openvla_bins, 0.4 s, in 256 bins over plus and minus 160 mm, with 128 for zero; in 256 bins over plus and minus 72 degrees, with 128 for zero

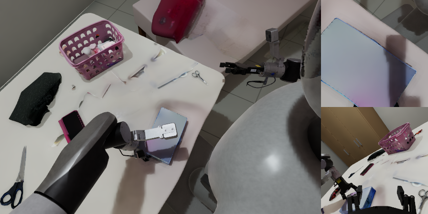R 255 -153 683, -100 -5 0, 3 -47 88, 69. L -56 155 690, 29 32 90, 19 91 -38, 69. Camera 725, 0 -39 -92

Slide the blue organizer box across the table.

132 146 124 123 132 132 255 144 120 132 128 128 126 255
